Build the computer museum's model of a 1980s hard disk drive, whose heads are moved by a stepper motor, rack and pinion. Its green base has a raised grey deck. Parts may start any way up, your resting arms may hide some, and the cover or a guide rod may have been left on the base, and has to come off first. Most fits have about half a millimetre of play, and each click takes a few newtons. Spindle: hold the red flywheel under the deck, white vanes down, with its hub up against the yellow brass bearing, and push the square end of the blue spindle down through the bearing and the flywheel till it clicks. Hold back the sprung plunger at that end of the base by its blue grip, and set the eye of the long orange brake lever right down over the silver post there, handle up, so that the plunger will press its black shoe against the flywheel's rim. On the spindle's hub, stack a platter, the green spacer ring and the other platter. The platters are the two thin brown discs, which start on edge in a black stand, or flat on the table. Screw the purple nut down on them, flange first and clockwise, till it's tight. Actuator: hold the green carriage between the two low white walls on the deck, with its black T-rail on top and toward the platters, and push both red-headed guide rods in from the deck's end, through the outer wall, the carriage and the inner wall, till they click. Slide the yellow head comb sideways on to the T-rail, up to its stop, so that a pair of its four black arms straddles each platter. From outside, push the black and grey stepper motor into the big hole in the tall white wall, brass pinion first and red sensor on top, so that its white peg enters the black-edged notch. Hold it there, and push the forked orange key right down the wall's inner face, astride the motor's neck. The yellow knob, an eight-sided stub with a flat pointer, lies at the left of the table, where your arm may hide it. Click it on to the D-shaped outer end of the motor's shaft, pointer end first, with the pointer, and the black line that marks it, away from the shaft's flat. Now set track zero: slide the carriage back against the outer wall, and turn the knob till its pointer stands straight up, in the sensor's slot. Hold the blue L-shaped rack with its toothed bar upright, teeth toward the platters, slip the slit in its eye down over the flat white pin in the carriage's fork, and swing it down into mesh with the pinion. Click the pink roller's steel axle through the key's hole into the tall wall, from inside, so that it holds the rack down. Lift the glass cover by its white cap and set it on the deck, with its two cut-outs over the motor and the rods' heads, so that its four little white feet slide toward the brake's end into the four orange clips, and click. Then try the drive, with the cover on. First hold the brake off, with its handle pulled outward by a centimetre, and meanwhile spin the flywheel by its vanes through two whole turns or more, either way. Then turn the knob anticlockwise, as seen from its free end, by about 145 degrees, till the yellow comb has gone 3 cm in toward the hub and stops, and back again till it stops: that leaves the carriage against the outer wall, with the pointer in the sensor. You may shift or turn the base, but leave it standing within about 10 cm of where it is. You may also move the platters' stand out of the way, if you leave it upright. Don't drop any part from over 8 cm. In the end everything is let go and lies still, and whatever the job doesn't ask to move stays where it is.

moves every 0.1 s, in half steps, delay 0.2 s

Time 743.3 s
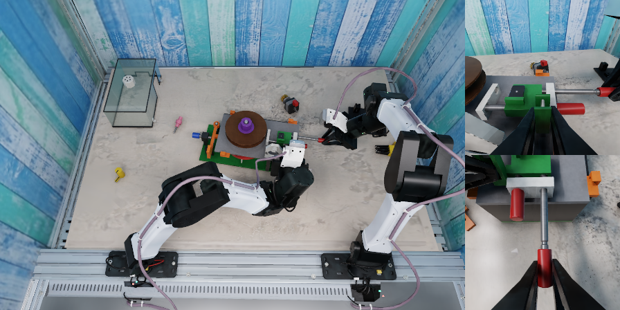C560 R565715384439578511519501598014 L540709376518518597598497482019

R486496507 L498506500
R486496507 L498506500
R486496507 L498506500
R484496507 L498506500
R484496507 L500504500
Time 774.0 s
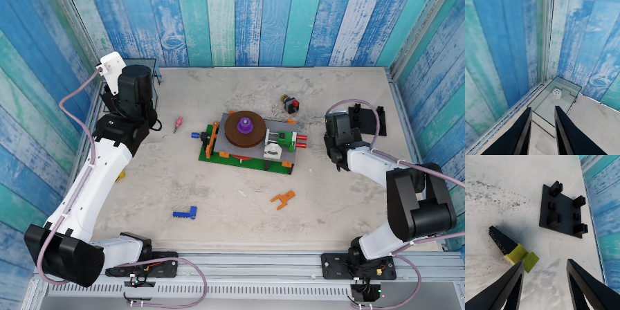C560 R587718390541565564586449497044 L422649389445526579582496558023

R490458451465458516500
R487456443465458518500
R483450433467458522500
R478444425469456526500
R470436418474456531500
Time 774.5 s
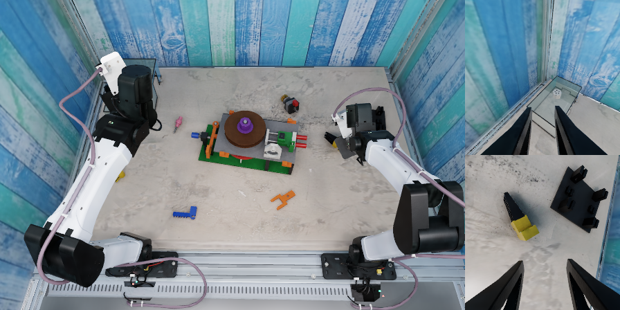C560 R589714382523583552587459528044 L422649389445526579582496558023

R464428416480454533500
R461430446492454534500
R461436476500454536500
R471466521504458534500
R479490551508462532500
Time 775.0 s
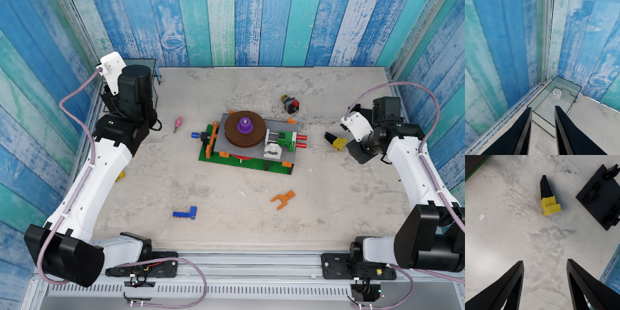C560 R587705371497591541582479553044 L422649389445526579582496558023

R484514573508466530500
R485506559511474523500
R495502568517480521500
R503504568519484519500
R510514573515488519500
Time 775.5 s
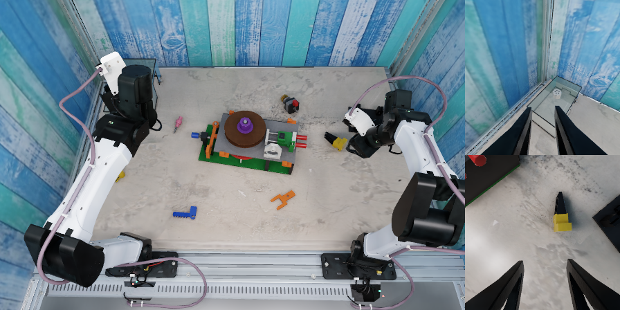C560 R585709377475590535574494567044 L422649389445526579582496558023

R509516565513490519500
R501498552515492515500
R498494538513496511500
R497496528510498509500
R497502522506500506500
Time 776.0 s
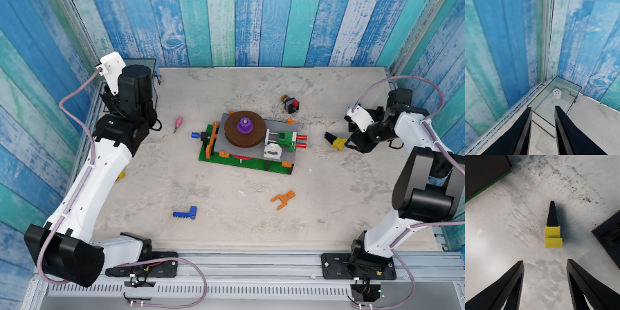C560 R587716385466588534571499571044 L422649389445526579582496558023

R497506518504500506500
R497504516504502506500
R495504514504502506500
R495506510504502506500
R496510508502504506500
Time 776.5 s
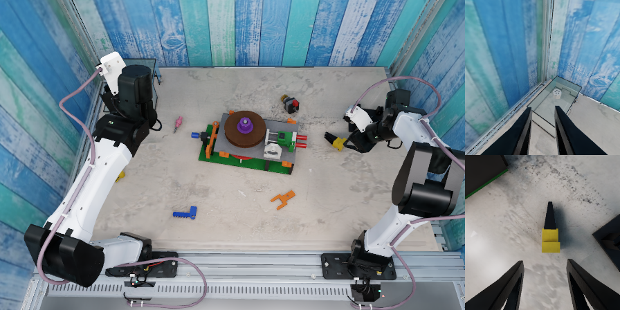C560 R587719387466588534571500571044 L422649389445526579582496558023

R494510506500504506500
R494510502498504506500
R494506500498504506500
R494504500500504506500
R494502500500504506500
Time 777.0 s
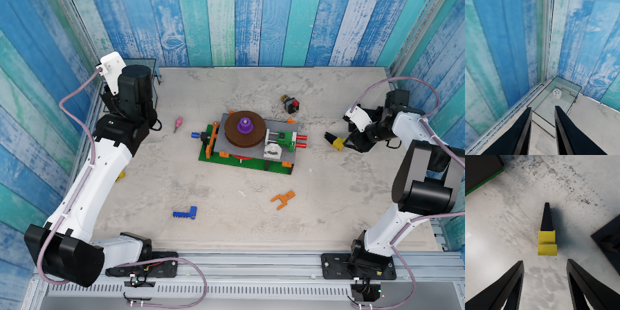C560 R588720388466587534571500571044 L422649389445526579582496558023

R496502500500504506500
R494502500
R494500500
R494500500
R496498500
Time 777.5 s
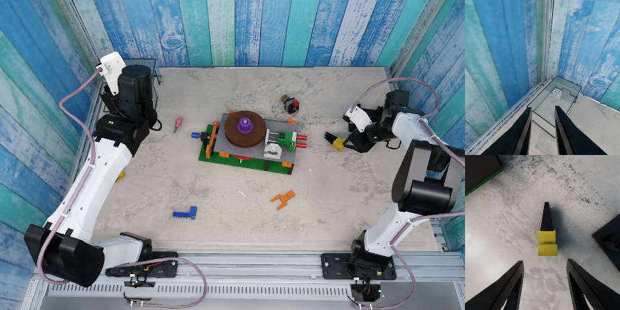C560 R588721388466587535572500570044 L422649389445526579582496558023

hold
hold
hold
hold
hold
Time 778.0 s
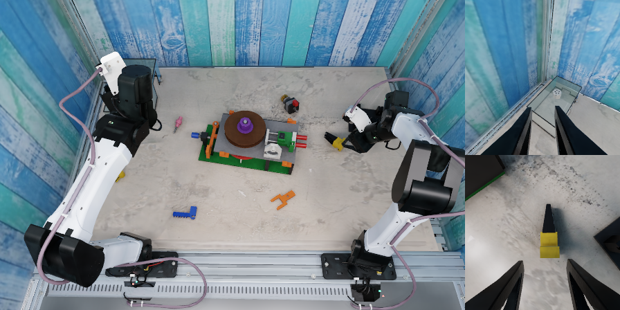C560 R587721388464587535572502570044 L422649389445526579582496558023

R501514514504498498500
R501524526506498498500
R502532532506498496500
R503526526506500498500
R499522518
R495520512502500498500
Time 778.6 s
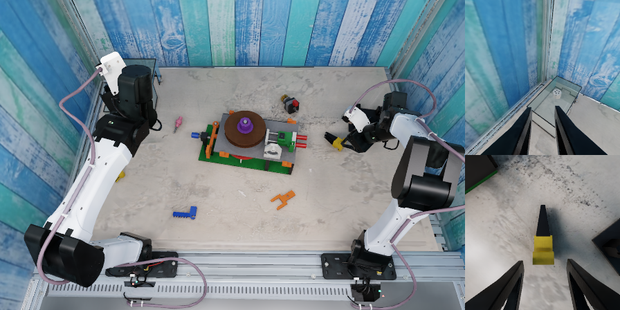C560 R588724391464586536572500570044 L422649389445526579582496558023

R494522508
R492522506
R494518504
R496518502496500500500
R496518500
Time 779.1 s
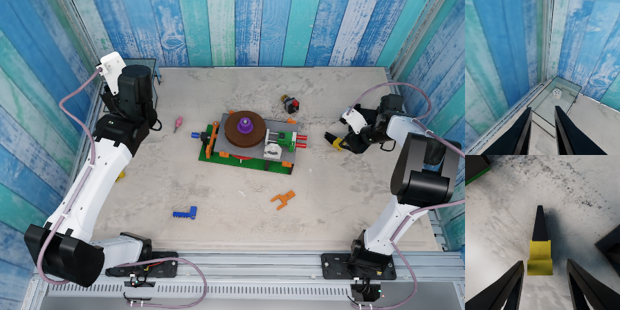C560 R587728392464586537572500570044 L422649389445526579582496558023

R494516498494498500500
R496510498
R496508500
R496504500
R498504500
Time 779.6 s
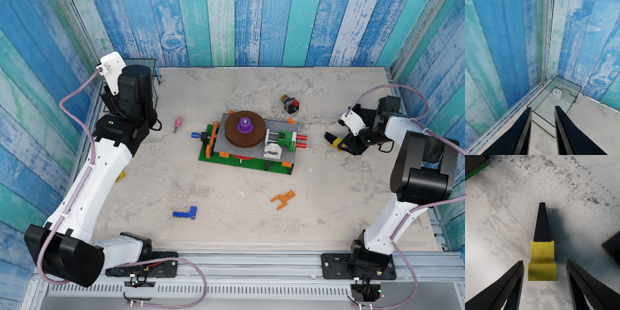C560 R586730392464586535572501570044 L422649389445526579582496558023

R498504500
R498504500
hold
hold
hold
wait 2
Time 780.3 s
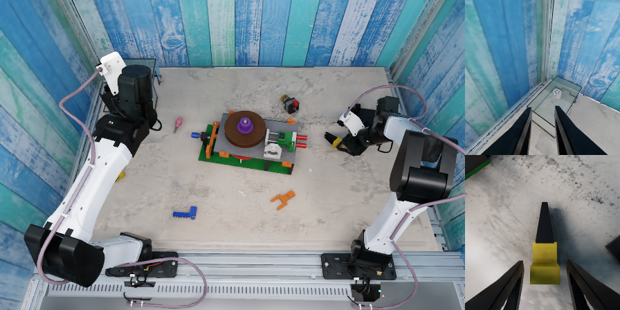C560 R586731392463586535571502570044 L422649389445526579582496558023

R502498502
R502496504
R502496504
R502496504
R502498502
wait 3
R502498500500502498477
R502500500500500498477
R502498500502500500488
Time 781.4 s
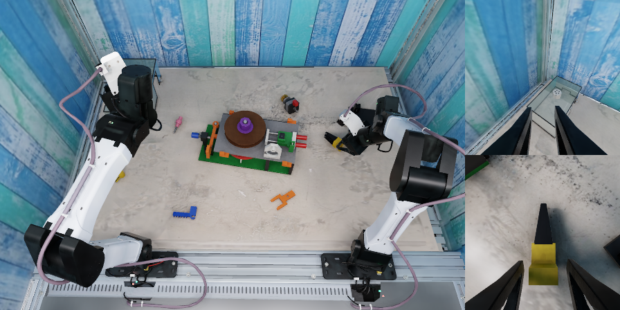C560 R586731392464587535571502570039 L422649389445526579582496558023

hold
hold
hold
R500498500500500500476
R500500498500500500476
R500500498500500500477
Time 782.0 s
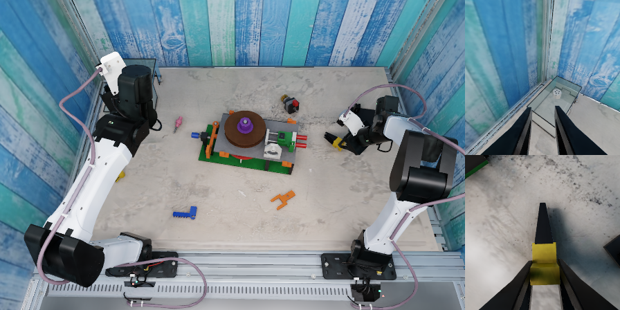C560 R586731392464587535571501570024 L422649389445526579582496558023

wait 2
R499488490496500502490
R495478480490500501490
R491454480490498503490
R485430479490496503490
R464404500494484502490
R441384515498472502490
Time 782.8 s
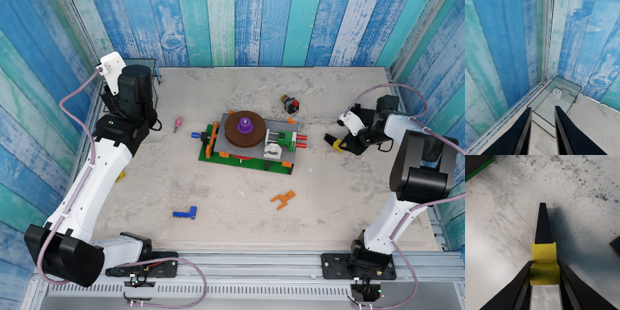C560 R586729390463588530571506570024 L422649389445526579582496558023

R413382524500462502490
R399398517498458502490
R392424500490456503490
R390442490484456505490
R391446480484458505490
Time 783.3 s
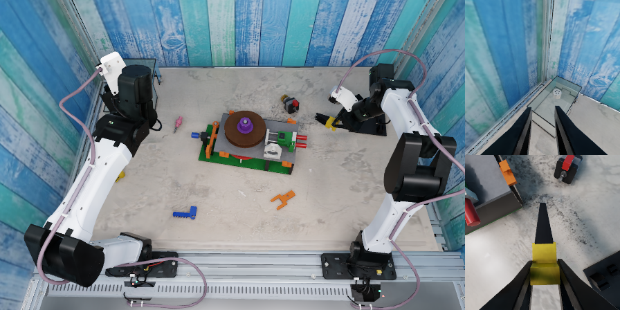C560 R573707398460587528557500582024 L422649389445526579582496558023

R389440472486458505490
R385434472494456506490
R381434476498456508490
R397472483502464508490
R416508490504472508490
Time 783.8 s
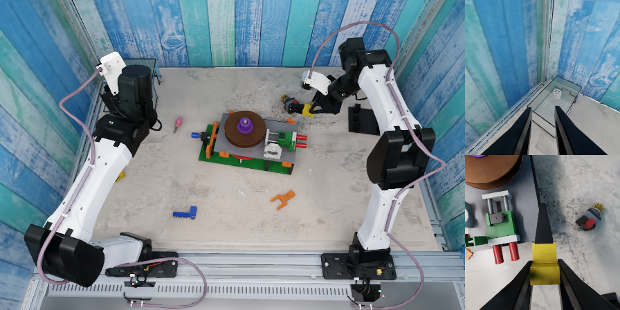C560 R552692400455588516532499595024 L422649389445526579582496558023

R450528491500484508490
R472542497498492506490
R480542501500496508490
R482534503502496508490
R480524499504496508490
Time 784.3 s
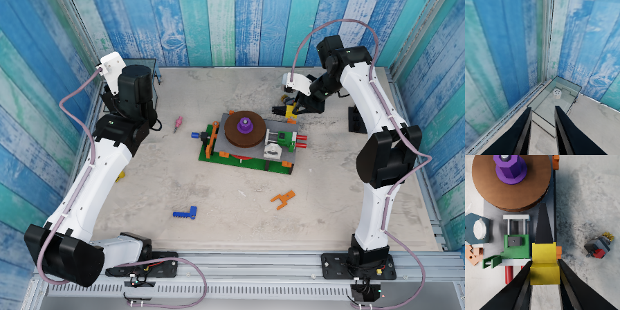C560 R541693397453587510519499598024 L422649389445526579582496558023

R480510499506496508490
R480508495504496508490
R482498495506498508490
R484494493506498508490
R485492487504498508490
